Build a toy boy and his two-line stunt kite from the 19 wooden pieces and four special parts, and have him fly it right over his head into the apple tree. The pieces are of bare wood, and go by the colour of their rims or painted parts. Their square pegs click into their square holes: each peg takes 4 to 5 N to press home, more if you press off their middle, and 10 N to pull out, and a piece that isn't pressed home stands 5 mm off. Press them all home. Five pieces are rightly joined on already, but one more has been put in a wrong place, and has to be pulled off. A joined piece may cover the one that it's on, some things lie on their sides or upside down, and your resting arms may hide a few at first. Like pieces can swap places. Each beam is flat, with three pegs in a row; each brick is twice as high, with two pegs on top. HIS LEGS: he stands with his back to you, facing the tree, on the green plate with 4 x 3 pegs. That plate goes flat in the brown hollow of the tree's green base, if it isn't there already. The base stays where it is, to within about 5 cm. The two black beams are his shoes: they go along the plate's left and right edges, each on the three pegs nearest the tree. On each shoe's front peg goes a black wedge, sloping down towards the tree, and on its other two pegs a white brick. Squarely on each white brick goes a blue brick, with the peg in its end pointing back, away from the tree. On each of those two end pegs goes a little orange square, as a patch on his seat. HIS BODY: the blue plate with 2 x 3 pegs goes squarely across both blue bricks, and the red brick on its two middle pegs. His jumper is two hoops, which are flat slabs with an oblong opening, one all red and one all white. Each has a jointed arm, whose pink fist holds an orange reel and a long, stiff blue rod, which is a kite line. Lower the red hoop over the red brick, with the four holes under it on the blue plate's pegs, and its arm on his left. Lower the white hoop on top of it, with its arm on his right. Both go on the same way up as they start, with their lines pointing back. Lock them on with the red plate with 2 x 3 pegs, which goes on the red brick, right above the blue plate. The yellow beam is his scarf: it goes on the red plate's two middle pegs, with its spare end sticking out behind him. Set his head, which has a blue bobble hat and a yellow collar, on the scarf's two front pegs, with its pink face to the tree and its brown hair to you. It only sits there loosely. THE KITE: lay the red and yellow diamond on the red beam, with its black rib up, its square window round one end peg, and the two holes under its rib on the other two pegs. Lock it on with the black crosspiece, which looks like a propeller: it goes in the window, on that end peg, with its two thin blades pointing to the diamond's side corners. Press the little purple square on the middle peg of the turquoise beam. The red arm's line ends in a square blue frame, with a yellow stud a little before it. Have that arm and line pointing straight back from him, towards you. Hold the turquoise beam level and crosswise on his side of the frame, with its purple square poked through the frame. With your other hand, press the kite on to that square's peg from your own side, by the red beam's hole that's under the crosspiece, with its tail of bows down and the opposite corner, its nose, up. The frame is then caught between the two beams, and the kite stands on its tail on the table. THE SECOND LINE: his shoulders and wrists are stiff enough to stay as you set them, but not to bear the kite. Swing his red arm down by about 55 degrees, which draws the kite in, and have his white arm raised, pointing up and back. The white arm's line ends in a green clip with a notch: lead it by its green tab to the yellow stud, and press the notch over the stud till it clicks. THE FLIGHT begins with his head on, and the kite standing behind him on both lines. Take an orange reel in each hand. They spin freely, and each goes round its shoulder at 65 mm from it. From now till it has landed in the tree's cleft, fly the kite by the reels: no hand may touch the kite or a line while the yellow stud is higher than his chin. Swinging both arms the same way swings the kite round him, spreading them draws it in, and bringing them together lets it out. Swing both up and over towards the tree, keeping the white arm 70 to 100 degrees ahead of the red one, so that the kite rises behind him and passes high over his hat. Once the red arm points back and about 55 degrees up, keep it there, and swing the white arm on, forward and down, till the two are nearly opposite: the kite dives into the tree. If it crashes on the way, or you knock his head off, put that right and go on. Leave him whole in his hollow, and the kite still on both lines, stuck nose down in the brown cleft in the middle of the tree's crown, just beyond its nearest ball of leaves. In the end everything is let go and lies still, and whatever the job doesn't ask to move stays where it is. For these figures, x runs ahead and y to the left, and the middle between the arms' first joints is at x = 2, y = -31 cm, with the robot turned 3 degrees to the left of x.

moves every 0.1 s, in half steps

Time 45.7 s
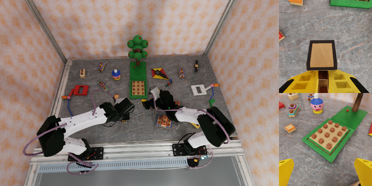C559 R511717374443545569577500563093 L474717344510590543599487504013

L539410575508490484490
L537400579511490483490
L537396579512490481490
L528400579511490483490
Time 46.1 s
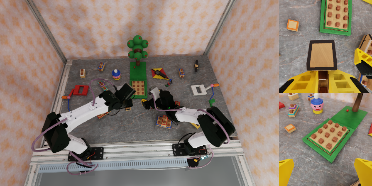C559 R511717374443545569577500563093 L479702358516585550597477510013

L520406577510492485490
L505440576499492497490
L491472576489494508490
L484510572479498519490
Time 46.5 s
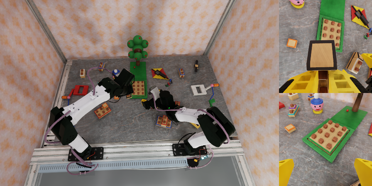C559 R511717374443545569577500563093 L479694373514584552595475516013

L482530567472500524490
L489524539478504518490
L510516538484508514490
L523510543490512511490
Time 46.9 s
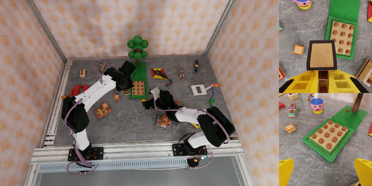C559 R511717374443545569577500563093 L477699382505590542597486518013

L535504555494512508490
L534518562494512508490
L531528563493514510490
L532530561493514510490
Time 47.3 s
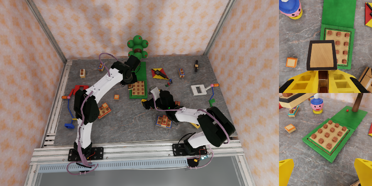C559 R511717374443545569577500563093 L483703394503591540599491513013

L531538558493514510490
L529544555493514510490
L523544547493514510490
L517548538494512508490
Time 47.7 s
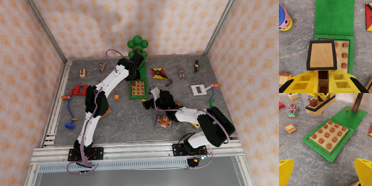C559 R511717374443545569577500563093 L487711404502592539600495507013

L513546524494510508490
L511536514495508506490
L511526510497506501490
L509520504
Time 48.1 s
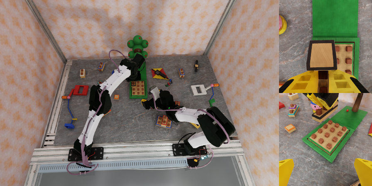C559 R511717374443545569577500563093 L487717407500593536600499503013

L506520501
L506524501
L510518503501500498490
L514506507
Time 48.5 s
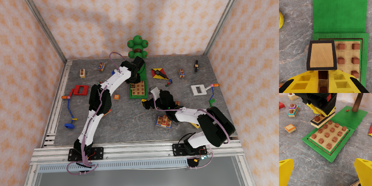C559 R511717374443545569577500563093 L486722406498594533600501502013

L515502510504500496490
L513508506
L512512504
L510512503
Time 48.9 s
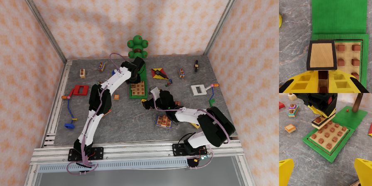C559 R511717374443545569577500563093 L487723406498594533600501502013

L511502505
L513498506
L513496506
L511496505
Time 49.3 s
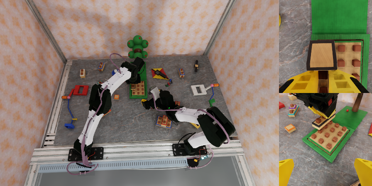C559 R511717374443545569577500563093 L487724406499594534600501502013

L512496504
L512496504
L512496504
L512496504
L512496504
L512496504
L512496504
L510498503
L510498503
L508498502
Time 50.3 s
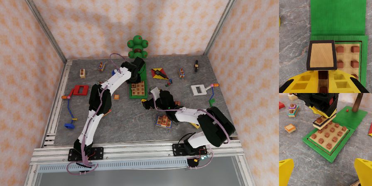C559 R511717374443545569577500563093 L487724407499594535600500502013

L507498499
L507498499
L507498499
L507498499
L507498499
L507498499
L507498499
L507498499
L504498500
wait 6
L503504499
L504516496499502502490
L504522493
L500524491
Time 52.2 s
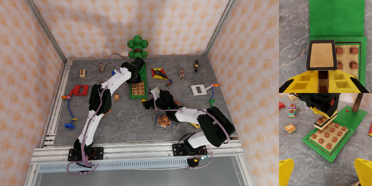C559 R511717374443545569577500563093 L488724407500594535600499502013

L498520490
L501510494
L503506495
L502506492
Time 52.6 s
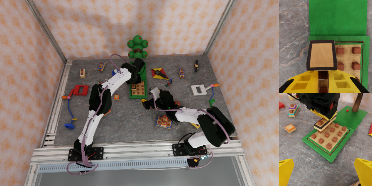C559 R511717374443545569577500563093 L487726407500594535600499502013

L500506491
L500506491
L500506491
L500506491
L500506491
L500506491
L500506491
L500506491
L500506491
L500504491
L503500495
L501496498
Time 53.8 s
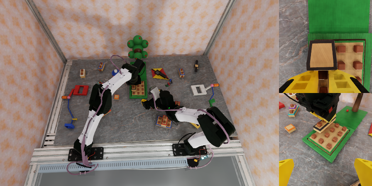C559 R511717374443545569577500563093 L487727406499594534600500502013

L500494500
L500494500
L500494500
L500494500
L500494500
L500494500
L500494500
L500494500
L500498500
L501502498500502500490
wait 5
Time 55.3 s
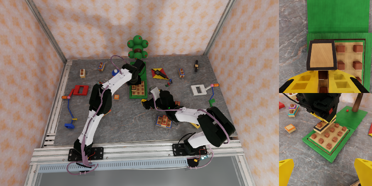C559 R511717374443545569577500563093 L488728406499594534600500502013

hold
L500496500
L500496500
L500496500
L500498500
L500502500
L500504500
L500506500
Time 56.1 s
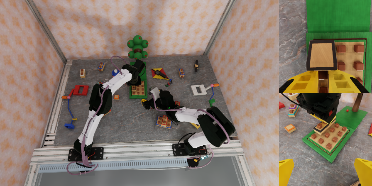C559 R511717374443545569577500563093 L488729406499594534600500501013

hold
hold
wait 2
L500506500
L500512500
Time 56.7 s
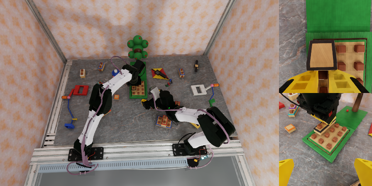C559 R511717374443545569577500563093 L488729406500594534600500501013

L500536504498500499490
L501560507496498500490
L502584510493498501490
L503608513491498500490
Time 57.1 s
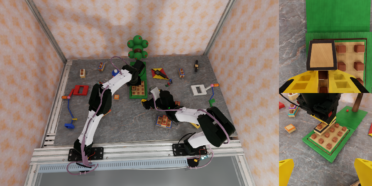C559 R511717374443545569577500563093 L488729406500594534600500501013

L503630513489498499490
L503654513488498501490
L505648512488498501490
L504642511488498501490
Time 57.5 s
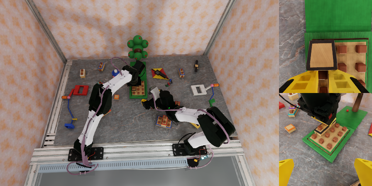C559 R511717374443545569577500563093 L488730406500594535600500501013

L504642511488498501490
L504642511488498501490
L504642511488498501490
L504642511488498501490
L504642511488498501490
L504642511488498501490
L504642511488498501490
L504642511488498501490
L504642511488498501490
L504642511488498501490
L504642509488498501490
L500500500500500500490
hold
L500506500
L496508503
L496508503498498499525
L496506503498500499525
L499506502498500499519
L499506502
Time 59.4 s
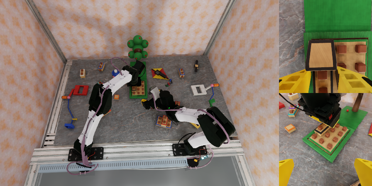C559 R511717374443545569577500563093 L488731406501594535600499501036

L500504500
L500504500
L500474500503500499500
L501444498504500497500
L501418498507500495500
L499400493510500494500
L497388487513502493500
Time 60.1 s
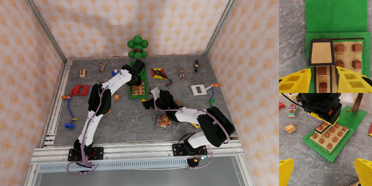C559 R511717374443545569577500563093 L488726406502593536600498501036

L496394476521508490500
L497412465525516490500
L495438451530520488500
L504446460540524482500
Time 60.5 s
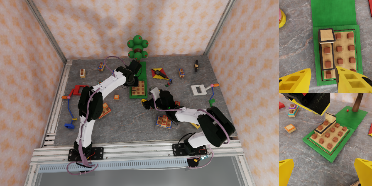C559 R511717374443545569577500563093 L485717399506591542600496495036

L503450459548524479500
L504446462555524476500
L501444462555522474500
L501444462555520474500
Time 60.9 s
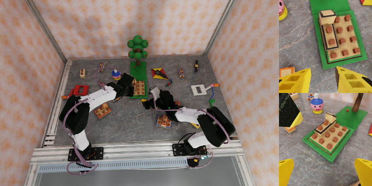C559 R511717374443545569577500563093 L479718384518581556598491482036

L505446480547516477500
L505458480549516478500
L506470479551518478500
L519498485552520481500
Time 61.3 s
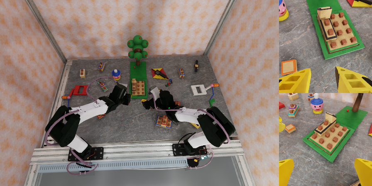C559 R511717374443545569577500563093 L475720375527570566595489472036

L538504508554522482500
L552500526556522481500
L553504529555520483500
L543498512555520483500
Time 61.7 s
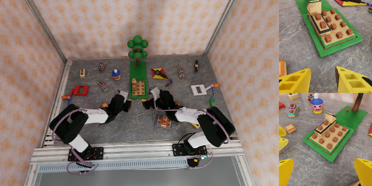C559 R511717374443545569577500563093 L478730373537556574591493460036

L537482503558518482500
L526458493562518479500
L520444487563516478500
R499470506496506504469 L517438497550510480500
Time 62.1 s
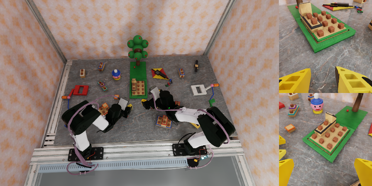C559 R511717374444546569577501563086 L479733368545540579587499451036

R497442514489512508469 L519438507538506483500
R497422519487516512484 L521438517527502482500
R504422513477522511500 L515458514518502487500
R517446502463528506500 L511474510511500492500
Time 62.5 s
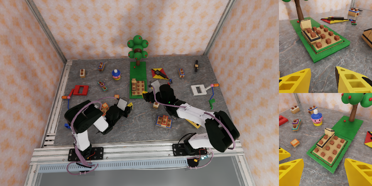C559 R509702378444543571580509559063 L480728369549529582586500449036

R526488493453534501500 L510482507509500496500
R530518488447536498500 L508486506506500496500
R534546486445538493500 L508488506506500496500
R532558485445538490500 L508488506507500495500
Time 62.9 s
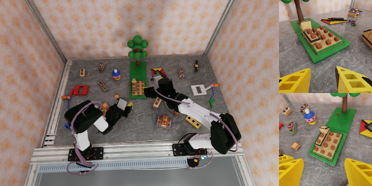C559 R513698379453555569588521542063 L480727369549528583586500449036

R529556486447538489500 L508486506507500495500
R529556483449538490500 L508488506506500496500
R531548478452540489500 L508492506
R532540476454540488500 L508492506
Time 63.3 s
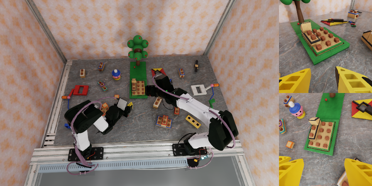C559 R516701378465569563594528522063 L480727369549527583586500449036

R533536474457542488500 L508492506
R537536471458542486500 L508492506
R541534467459544484500 L508492506
R546532465461546480500 L508492506
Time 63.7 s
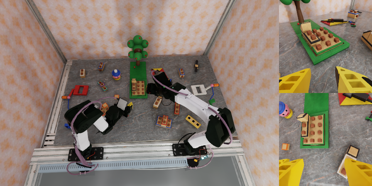C559 R519701376477579556596529499063 L480727369549527583586500449036

R546538465462546479500 L506492505
R546546467461546476500 L506492505
R541570471462542472500 L505492507
R535582475465538471500 L504492506
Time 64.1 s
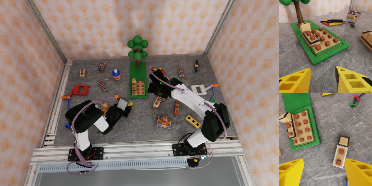C559 R523703375490587548595523478063 L481727369549527583586500449036

R531584478470532471500 L504492506
R528572480478526473500 L504492506
R524556483483522476500 L504492506
R521544484487518478500 L504492506
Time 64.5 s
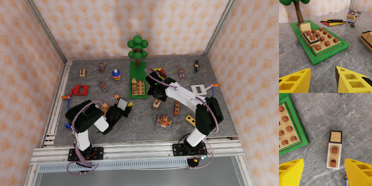C559 R525714374502592538592513463063 L481727369550527583586500449036

R521540486488514479500 L504492506
R519536485488512479500 L504492506
R520536483488510479500 L504494506
R520536483487510480500 L502494505
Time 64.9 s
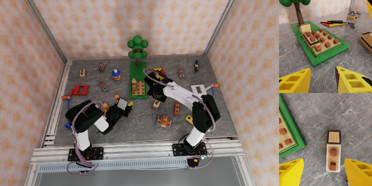C559 R525717374506593536590510457063 L481726369550526583586500449036

R520536483486508479500 L503496504
R520532483487508480500 L501498503
R520526483490506479500 L503496504
R521522481492504480500 L500498504
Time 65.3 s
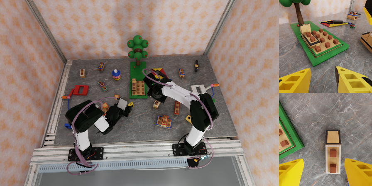C559 R525719374508594534589509454063 L481726369550526583586500449036

R520520483491502482500 L501498503
R520520483491500482500 L503498504
R519520480489500481500 L501498503
R519520480489500481500 L501498503
R518520482491500482500 L501498503
R518520482491500482500 L500498504
R518520482491500482500 L500498504
R518520482491500482500 L501498503
R518520482491500482500 L501498503
R518520482491500482500 L501498503
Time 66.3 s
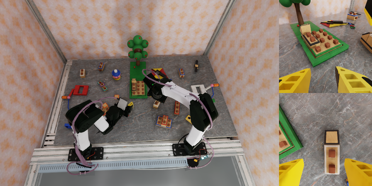C559 R526720374510594533589506454063 L481726369549526583586500449036

R517516484492500485500 L501498503
R513510488495502488500 L501498503
R508504493496502494500
R506502496
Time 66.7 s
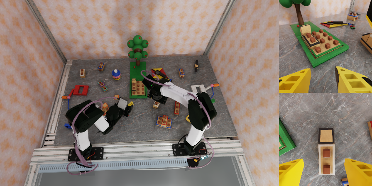C559 R528721372515594531589501454063 L481726370549525583586500449036

R504500497
hold
hold
L500500500
L503498499
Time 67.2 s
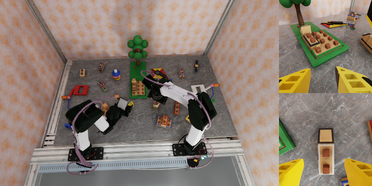C559 R528721372515594530589500454063 L481726370549525583586500449036

L504496497500502500500
L504496497
hold
hold
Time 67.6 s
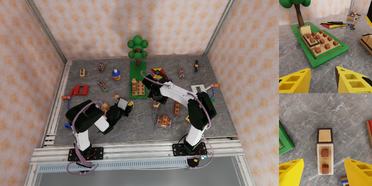C559 R528721372516594530589500454063 L481725370549525583586500449036

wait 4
R501516503
R503530504
R504542506
R506552505501498498500
R507554508
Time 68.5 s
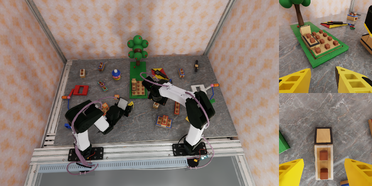C559 R528726371518594528589497454063 L481725370549525583586500449036

R505548512
R504540513
R504528511
R504526509
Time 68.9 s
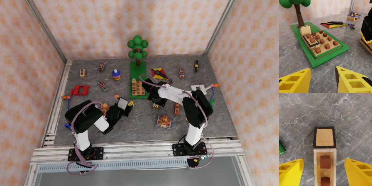C559 R528730372517594529589498454063 L481725370549525583586500449036

R507528508
R508532506
R511534505
R510532507
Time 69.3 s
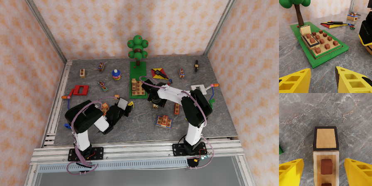C559 R528733372517594529589498454062 L481725370549525583586500449036

R510524507
R510518507
R511514505
R513514504
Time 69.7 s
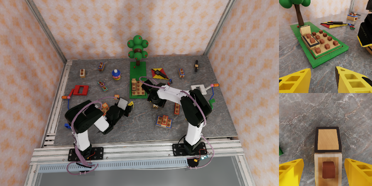C559 R527734373517594530589498455062 L481725370549525583586500449036

R513514504
R513514504
R514514503
R514514503
R514514503
R513514504
R513514504
R510510503
R505508503
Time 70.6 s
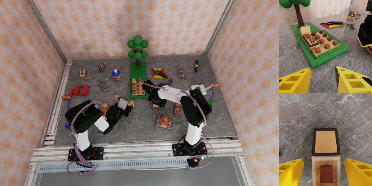C559 R528735373517594530589498454062 L481725370550525583586500449036

R506508501
R506508501
R506508501
R506508501
R506508501
R506506501
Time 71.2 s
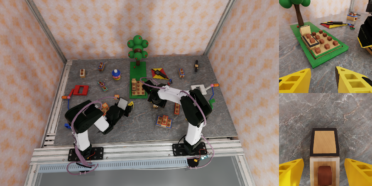C559 R529735373517594529589498455062 L481725370550525583586500449036

R503502504
hold
hold
hold
hold
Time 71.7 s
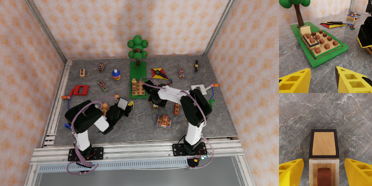C559 R529736373517594530589498455062 L481725370550525583586500449036

R502500501500500500460
R502500501500500500460
R502500501500500500460
R500500500500500500470
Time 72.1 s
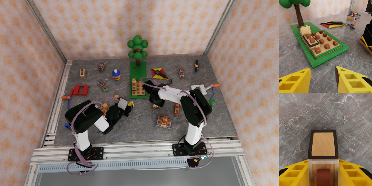C559 R529736373517594530589498455031 L481725370550525583586500449036

R500500500500500500471
R500500500500500500471
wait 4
R493464510503498504490
R483426521508496506490
R463410547508488506490
R446402564505480507490
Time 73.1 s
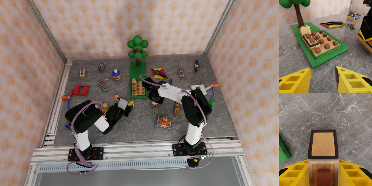C559 R526728378514593534590502457031 L481725370550525583586500449036

R442416567501474503490
R447446556492470498490
R461470534487472496490
R459474533487470496490
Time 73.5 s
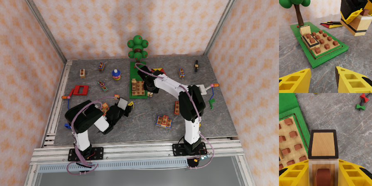C559 R517720390510592537595503469031 L481725370550525583586500449036

R454468539490468497490
R448466546493468501490
R446474549495464502490
R449482548494464499490
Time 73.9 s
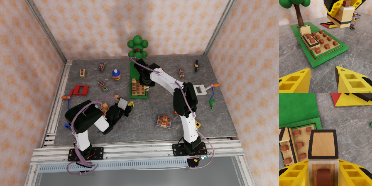C559 R510716400505592538599501483031 L481725370550525583586500449036

R452490543494466499490
R456502534494468499490
R463508524493472501490
R474504512495480502490
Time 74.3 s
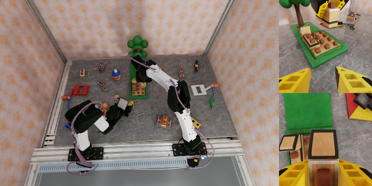C559 R504718407502593537600499497031 L481725370550525583586500449036

R482508504496486504490
R487510498496492504490
R487508498497494505490
R488514496497496505490
